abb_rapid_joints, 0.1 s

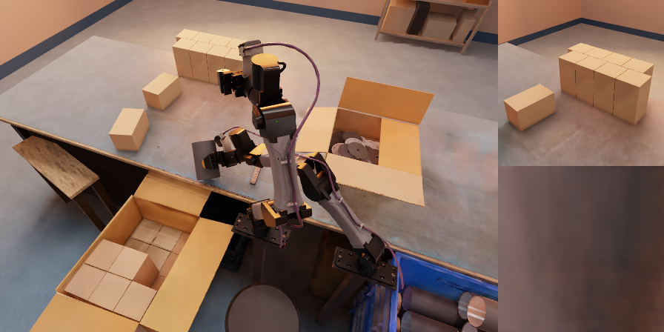R joints 69 148 124 -9 -27 27, 168 469 90, -16 86 -49, 78 -20 -59, 92. L joints 39 57 113 -61 -2 0, 156 321 551, 76 65 -9, 65 -76 0, 93. Camera -488 50 975, 60 23 -77, 36 -93 0
T_ROB_R: MoveAbsJ [69.2,147.7,123.8,-9.5,-26.6,26.6], vmax, fine, tool0;
T_ROB_R: g_MoveTo 91.9;
T_ROB_L: MoveAbsJ [38.7,57.5,113.4,-61.0,-1.6,-0.3], vmax, fine, tool0;
T_ROB_L: g_MoveTo 92.6;

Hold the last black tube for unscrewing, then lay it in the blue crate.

T_ROB_R: MoveAbsJ [69.0,145.4,123.8,-8.2,-28.1,26.4], vmax, fine, tool0;
T_ROB_R: g_MoveTo 60.4;
T_ROB_L: g_MoveTo 93.0;
